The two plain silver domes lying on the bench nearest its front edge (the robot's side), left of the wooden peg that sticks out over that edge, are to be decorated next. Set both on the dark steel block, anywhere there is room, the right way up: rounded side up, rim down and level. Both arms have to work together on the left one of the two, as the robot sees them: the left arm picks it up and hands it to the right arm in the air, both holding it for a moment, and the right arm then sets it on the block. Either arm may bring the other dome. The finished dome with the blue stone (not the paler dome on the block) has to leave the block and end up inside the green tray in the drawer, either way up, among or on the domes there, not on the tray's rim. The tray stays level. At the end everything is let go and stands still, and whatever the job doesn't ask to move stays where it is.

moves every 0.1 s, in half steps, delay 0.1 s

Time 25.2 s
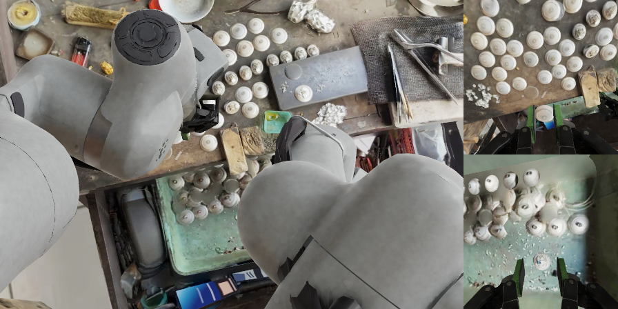C576 R522812300471592525595525519045e524646258 L474757320500600500600500499026e438616239

R502412498513486507500 L511498507499506496490
R499392496514482509500e563408449 L522496513497512493490
R499378496516478512500e581396442 L531496517498516489490
R494394490511482513500 L527496514498514491490
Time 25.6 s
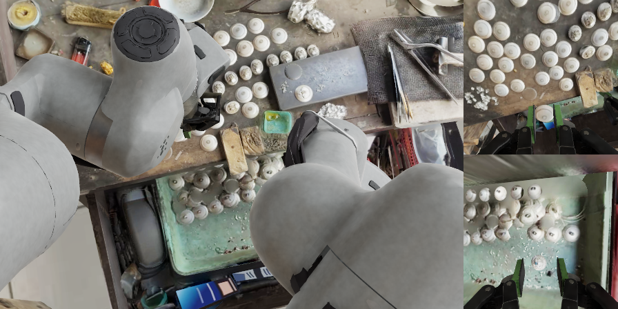C576 R525804304470591528594523526045e527640254 L476757321502600500600498496026e438616239

R492394492515480516516 L536496514496516489490
R496396499517474516516 L545494518497520487490
R499402506519474517514 L545492518497520487490
R500398518524468520500 L552490522496524483490
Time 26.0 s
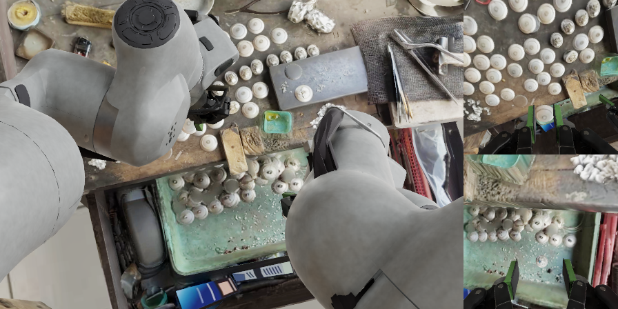C576 R525792306465588532590523537060e535631249 L481756324508600500599492487026e438617242

R499396524528464523500 L559490528496528481490
R500396535532460524500 L564488533495532478490
R501396539534458524500 L566488535495534478490
R498418526526470520500 L545492527496524483490
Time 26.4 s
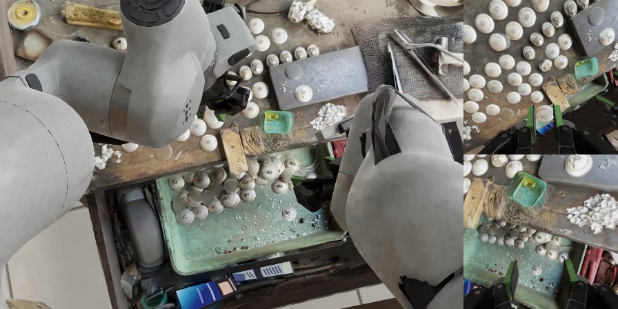C576 R527782311456583535582522552061e545624249 L489755328515599498596485476026e438619245

R499418531528470521500 L545492527496524483490
R498416534530466521500 L549490528496526481490
R496430528524472520500 L539490519495520485490
R494426534528472521500 L540488521497518485490
